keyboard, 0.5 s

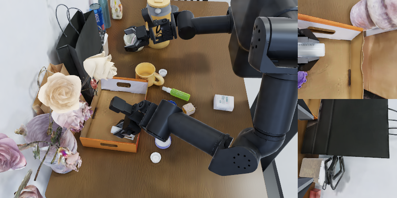R -132 782 951, -97 25 -6, -7 -2 100, 107. L -132 895 537, -64 76 9, 14 0 99, 28. Camera 950, -1 79 61, 100 1 0

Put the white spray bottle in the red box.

L> d1 f6 s1 z11
